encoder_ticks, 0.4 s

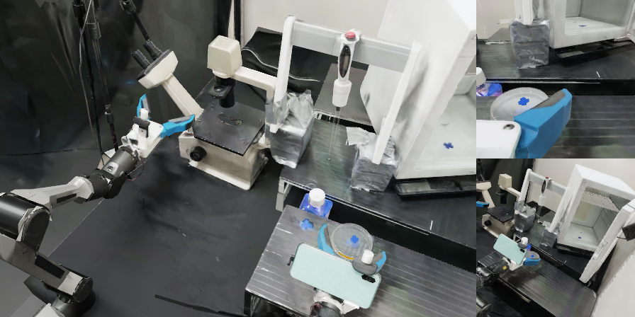R joints 0 29 -15 0 -2 137, 316 7 213, 99 -4 -15, -4 -100 0, 119. Camera -210 14 1014, 58 31 -75, 47 -88 0
2049,2382,1879,2049,2028,3605,119

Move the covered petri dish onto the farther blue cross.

2050,2362,1870,2056,2058,3602,120
